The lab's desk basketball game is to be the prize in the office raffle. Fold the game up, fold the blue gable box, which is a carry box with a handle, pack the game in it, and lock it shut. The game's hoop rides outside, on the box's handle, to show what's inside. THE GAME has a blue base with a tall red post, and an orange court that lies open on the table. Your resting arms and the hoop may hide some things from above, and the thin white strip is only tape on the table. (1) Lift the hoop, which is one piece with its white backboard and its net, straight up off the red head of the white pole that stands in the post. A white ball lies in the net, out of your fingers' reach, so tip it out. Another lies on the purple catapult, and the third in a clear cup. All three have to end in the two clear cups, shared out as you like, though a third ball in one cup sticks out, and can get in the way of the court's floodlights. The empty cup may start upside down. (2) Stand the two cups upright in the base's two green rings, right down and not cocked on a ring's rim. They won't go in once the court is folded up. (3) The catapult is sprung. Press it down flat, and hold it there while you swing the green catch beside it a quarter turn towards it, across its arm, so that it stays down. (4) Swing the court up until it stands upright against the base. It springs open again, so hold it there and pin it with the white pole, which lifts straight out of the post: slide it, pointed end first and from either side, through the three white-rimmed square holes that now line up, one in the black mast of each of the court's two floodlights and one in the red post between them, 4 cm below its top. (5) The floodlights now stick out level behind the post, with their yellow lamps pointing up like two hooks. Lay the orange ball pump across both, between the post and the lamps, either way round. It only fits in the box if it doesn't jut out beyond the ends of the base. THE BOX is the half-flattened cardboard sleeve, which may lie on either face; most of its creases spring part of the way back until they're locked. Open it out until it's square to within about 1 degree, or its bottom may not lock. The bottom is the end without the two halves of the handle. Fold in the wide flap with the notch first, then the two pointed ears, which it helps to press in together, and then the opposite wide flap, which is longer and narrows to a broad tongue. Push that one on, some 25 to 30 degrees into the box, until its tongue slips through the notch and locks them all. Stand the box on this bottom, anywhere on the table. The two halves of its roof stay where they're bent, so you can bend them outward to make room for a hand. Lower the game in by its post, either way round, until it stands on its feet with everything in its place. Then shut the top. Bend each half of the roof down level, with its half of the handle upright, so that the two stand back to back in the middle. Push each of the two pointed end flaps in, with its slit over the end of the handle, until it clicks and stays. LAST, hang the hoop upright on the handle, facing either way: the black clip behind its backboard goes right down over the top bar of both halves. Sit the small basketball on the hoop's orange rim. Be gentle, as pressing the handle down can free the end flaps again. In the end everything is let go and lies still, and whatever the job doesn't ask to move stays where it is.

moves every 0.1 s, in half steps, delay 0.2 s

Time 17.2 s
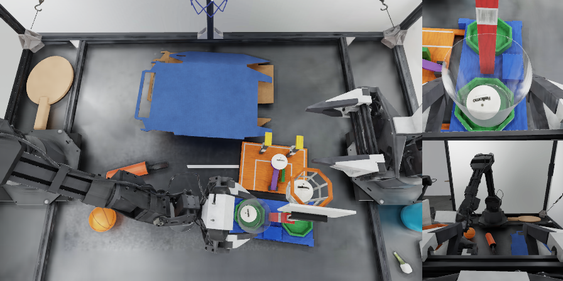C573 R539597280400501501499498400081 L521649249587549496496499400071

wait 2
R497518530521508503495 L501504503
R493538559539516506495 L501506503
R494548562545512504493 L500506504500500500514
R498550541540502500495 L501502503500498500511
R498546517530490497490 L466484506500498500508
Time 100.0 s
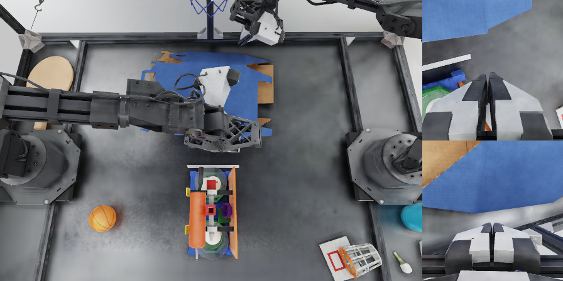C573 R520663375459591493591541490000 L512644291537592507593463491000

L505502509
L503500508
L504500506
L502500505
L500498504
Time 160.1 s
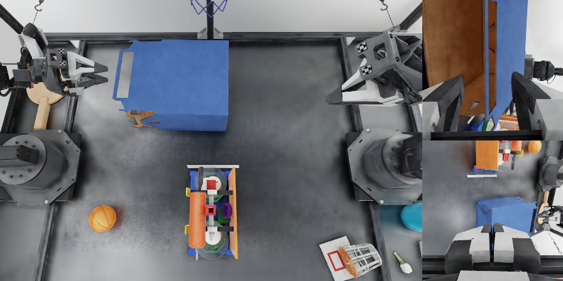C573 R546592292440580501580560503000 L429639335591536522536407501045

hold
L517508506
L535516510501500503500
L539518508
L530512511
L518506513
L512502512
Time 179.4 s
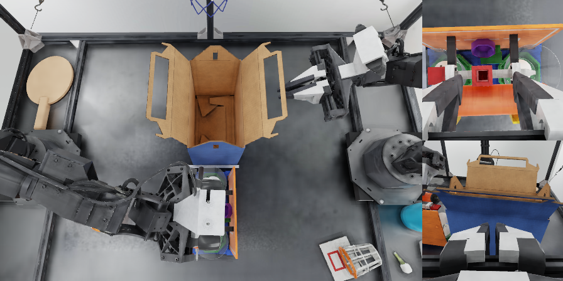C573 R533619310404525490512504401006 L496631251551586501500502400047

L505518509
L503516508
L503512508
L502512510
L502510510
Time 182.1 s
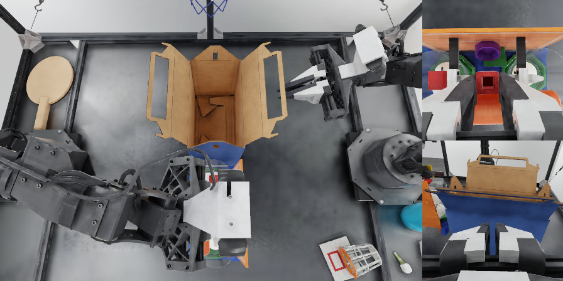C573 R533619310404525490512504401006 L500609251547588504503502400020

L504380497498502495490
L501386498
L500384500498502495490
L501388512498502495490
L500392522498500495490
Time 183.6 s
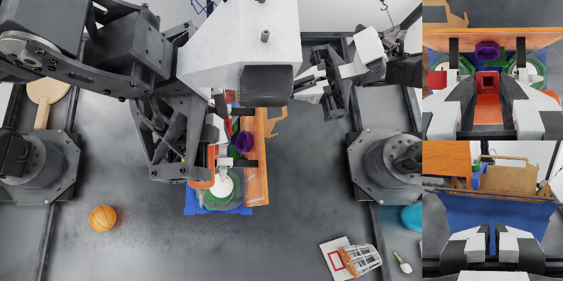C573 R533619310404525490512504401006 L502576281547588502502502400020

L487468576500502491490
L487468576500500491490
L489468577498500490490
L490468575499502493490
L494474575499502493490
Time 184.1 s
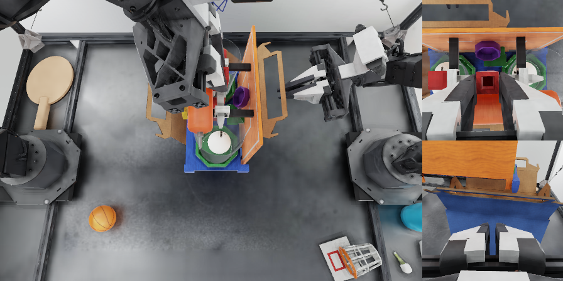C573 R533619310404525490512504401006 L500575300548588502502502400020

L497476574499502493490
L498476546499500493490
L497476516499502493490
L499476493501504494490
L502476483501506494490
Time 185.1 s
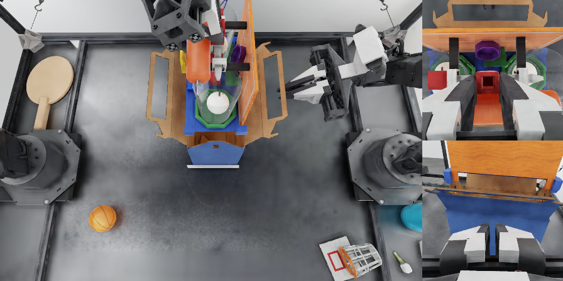C573 R533619310404525490512504401006 L500574312549587502502501400020

L496486500
L496488500
L496492500
L497496501
hold
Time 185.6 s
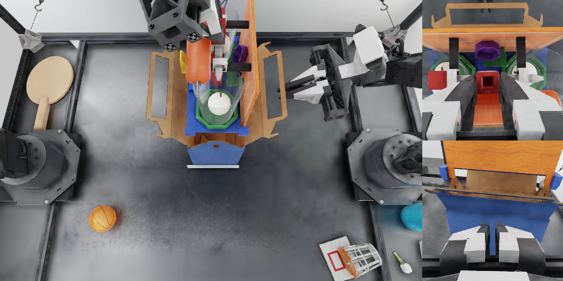C573 R533619310404525490512504401006 L500572311550587502501501400020

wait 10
L499510497
L498520499
L498526499
L499528502
L499534502
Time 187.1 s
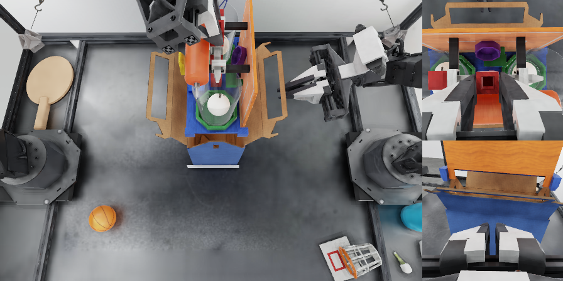C573 R533619310404525490512504401006 L500574311550586502502501400020

L499542502
L500542500
L500540500
L500528500
L500520500
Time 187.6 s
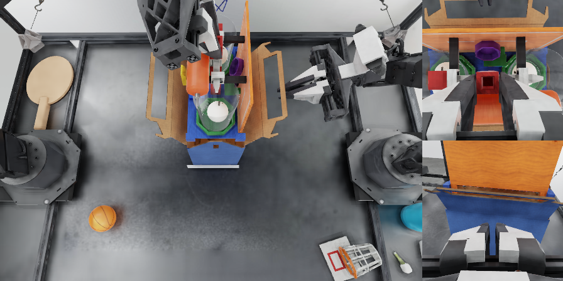C573 R533619310404525490512504401006 L499582311550586502501501400020

L500516500
L500514500
L500510500
L500504500
hold
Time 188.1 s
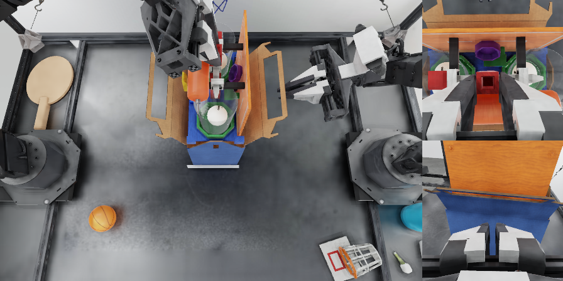C573 R533619310404525490512504401006 L499586311550586502501501400020

hold
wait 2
L502512501499498502490
L502520501
L502526501
L502528501
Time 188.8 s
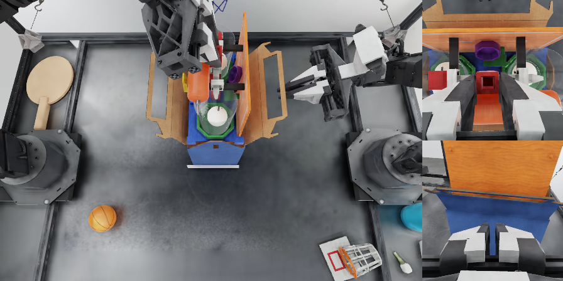C573 R533619310404525490512504401006 L499588311550587502502501400020

L501526503
L499526502
L500542500
L500560500
L500572500
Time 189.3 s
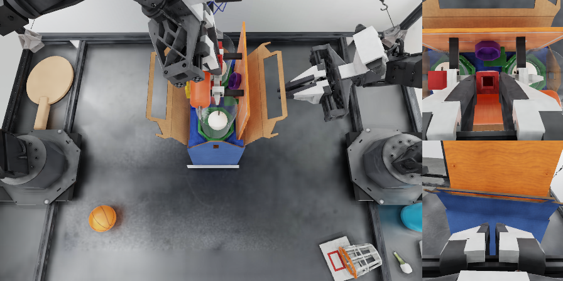C573 R533619310404525490512504401006 L500594311550587502502501400020

L500572500
L499570502
L500572500
L499572502
L499572502
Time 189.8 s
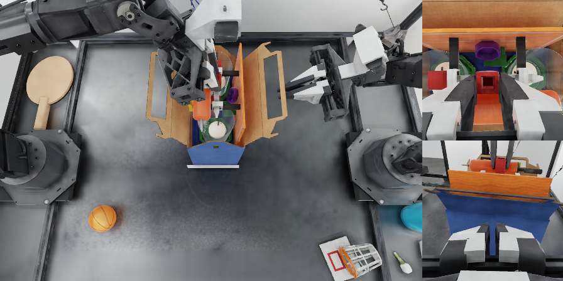C573 R533619310404525490512504401006 L500612311550587502502501400020

L499574502
L499578502
L501570503
L501564503
L501552503
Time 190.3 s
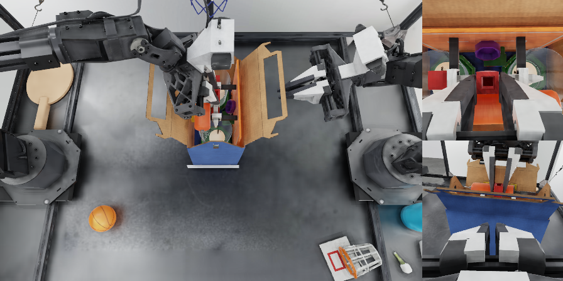C573 R533619310404525490512504401006 L499624310552586502502502400020

L501546503
L501538503
L501536503
L501530503
L501526503
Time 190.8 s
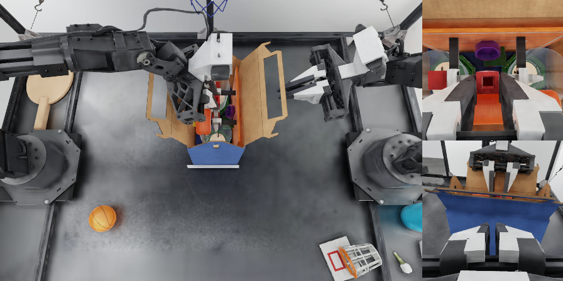C573 R533619310404525490512504401006 L500629311552586502502502400020

L499524502499498506490
L499522502
L499524502
L499522502
L500516500
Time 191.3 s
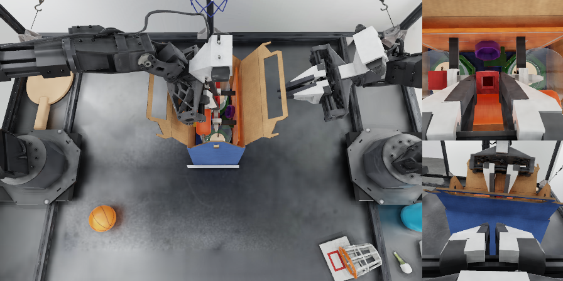C573 R533619310404525490512504401006 L500630311551586503502502400020

L500508500
L500506500
L500506500
L500504500
L500504500
L500504500
L498504499
L498504499
L498504499
L498504499
hold
L500502500500500500521
L498502499500500500521
L485474499500500500517
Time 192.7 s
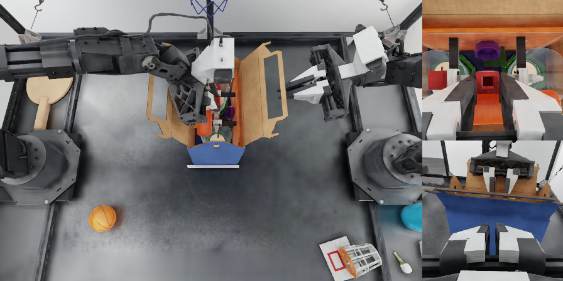C573 R533619310404525490512504401006 L500632311550587503502502400029

L470442498
L458402499
L454374504
L450360507502500492500
L448356506503500490500
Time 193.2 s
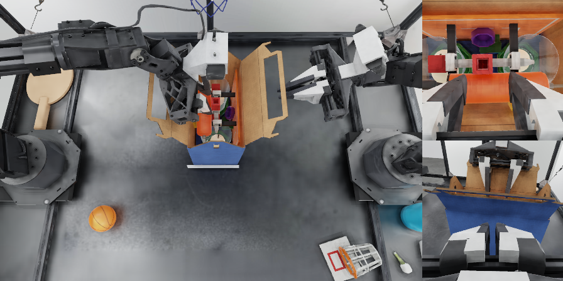C573 R533619310404525490512504401006 L493623310547588501502500400039

L428368507503502481500
L407384503502504474500
L418422504500504473486
L437460500499502479486
L423488498498506468491
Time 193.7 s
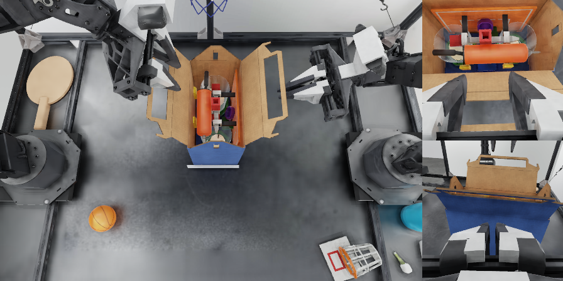C573 R533619310404525490512504401006 L477598311558582501500501400034

L399498497498508454500
L409510504497504452491
L433524505494500457491
L460544500492502458490
L470556498492502458494
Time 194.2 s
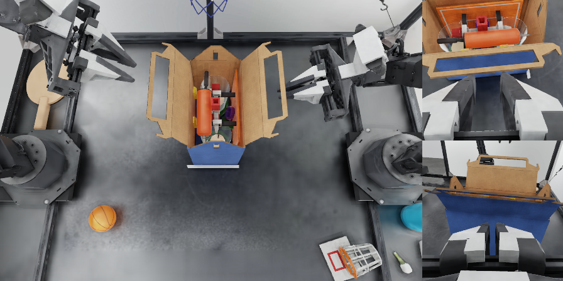C573 R533619310404525490512504401006 L459599310578563496493503400018

L492568503490500457500
L513576502490500457500
R484504501 L544578501487500463500
R469508500499500502500 L564576505487498467500
R458508499 L583556503487496476500
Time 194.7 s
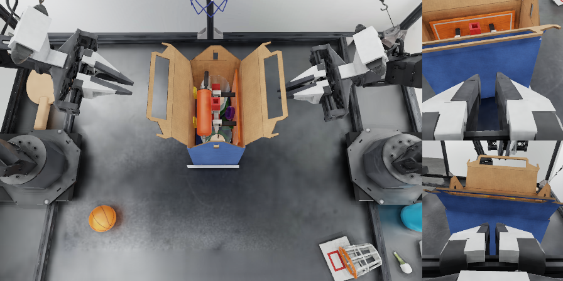C573 R533619310404525490511504401006 L458614310593535491489505401013

R455504500500500504500 L591536500489496486500
R456494503501500507500 L576512499491498491500
R458484504501500507500 L558490504495498491500
R464476505502500501500 L542482505498498499500
R469472505504500493500 L534478503502500505500
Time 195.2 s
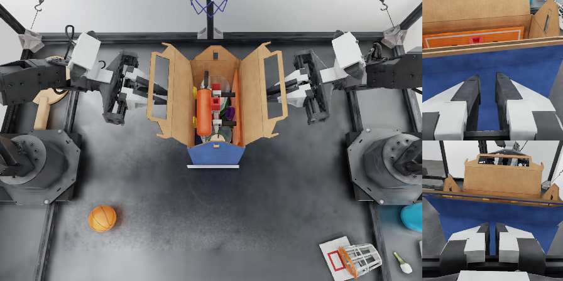C573 R524621310403523489512503401006 L474622310596524490490500401013

R470476503503502488500 L534480499502502510500
R470476501505500489500 L533482501504502511500
R469478500505500489500 L534484499505502513500
R468480502506500487500 L535488497505502513500
R466486501505500485500 L537496498505502513500
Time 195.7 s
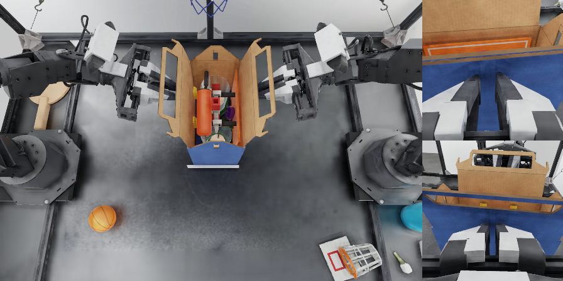C573 R517618310406533490512502401006 L481619311594534491491499400013

R465490503505500485500 L537500498505502513500
R466496501507500486500 L534504499505502518500
R468500502505498485500 L534506499505504518500
R474498503506498487500 L528506498505504516500
R479498503506498487500 L521506497505504512500
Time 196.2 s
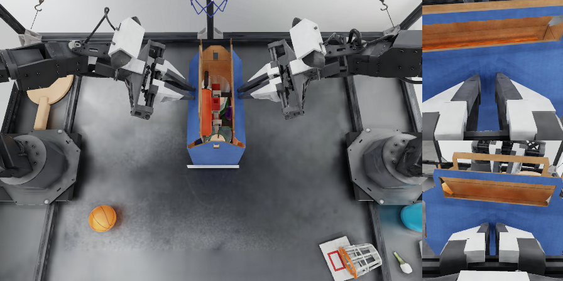C573 R511619310411544490512502401006 L488620311589545492491499400013

R483498503505500489500 L517504497504502511500
R483498503507500490500 L515504496504502511500
R485498504507500490500 L514504498505502509500
R485498504506500492500 L515506496505504509500
R486500502504500491500 L513508497504504511500
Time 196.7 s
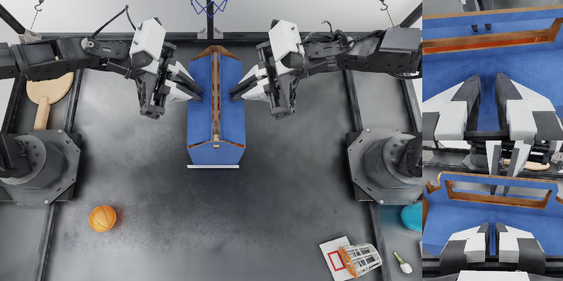C573 R507621309416554490513502401006 L490622311584554492491500400013

R487500503504500491500 L513506497504502511500
R488500505505500489500 L513506497504502511500
R489500504507500490500 L513508497505504509500
R489502504506500492500 L511510496505504509500
R489502504506500492500 L508510497502502510500
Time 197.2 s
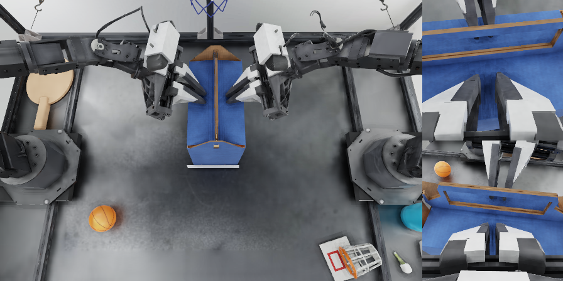C573 R506624309422562491513501401006 L492624311578562493491500400013

R491502505506500492500 L508510497502502510500
R492504503505500489500 L509510495504502511500
R496504505505500494500 L504510495503504508500
R496502503 L503510495503504504500
R499504502 L500510496
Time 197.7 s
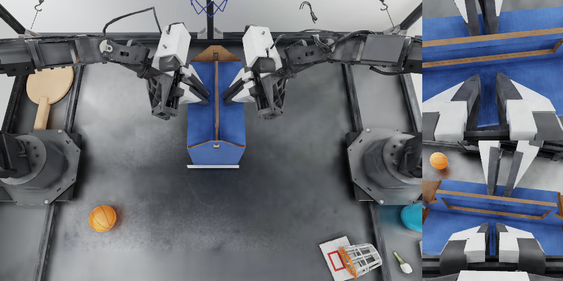C573 R504625309426567492513502401006 L494625311574567494491500400013

L500508496
R499504502 L500508496
R499504502 L500510496
L500508496
R499504502 L500508496
R499504502 L500508496
R499504502 L500508496
R499504502 L500508496
R499504502 L500508496
L500508496
R499504502 L500508496
R499504502 L500508496
R519484503502500501500 L480488495501500498500
R540464504502502505500 L460468496500498496500
R555448502500506509500 L447454499500498491500
R556438509503510513500 L447440508500496487500
R545452500502514510500 L458452517501498485500
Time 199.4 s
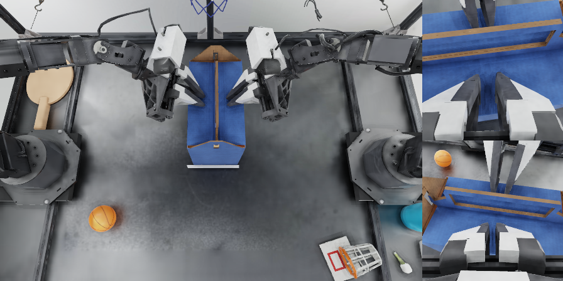C573 R509622308425566491514502401006 L489623310575566493490501400013

R532468493502514505500 L470464521501500485500
R520480472501520503500 L480478537504504478500
R515484452501524503500 L485482553506506470500
R509490436504526502500 L487488576506508461495
R505490449507518504500 L492494556500504473495
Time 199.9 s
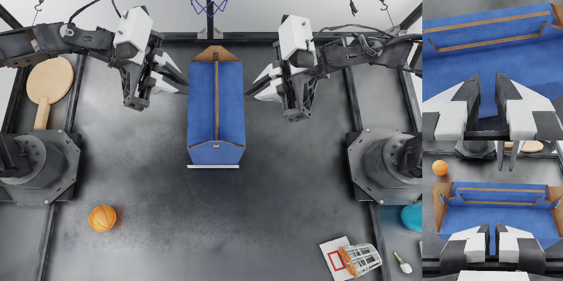C573 R515616304423564501499500400006 L483616316583555492486508401013

R505492453510516503500 L491494564498504468500
R504490464510516503500 L498494537498504477500
R506492452509518500500 L491496558502506470500
R502488459510514503500 L494494539502504479500
R503490444511520501500 L491492560502508468500
